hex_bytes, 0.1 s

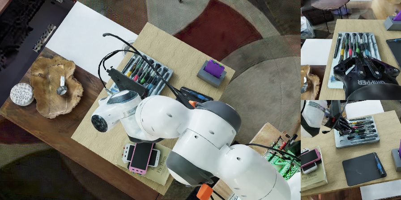R -42 1385 400, 37 71 60, 85 1 -53, 11. Camera 1643, 0 97 24, 100 0 0

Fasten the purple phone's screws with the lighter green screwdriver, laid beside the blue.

8037FC7FC800800800FF2
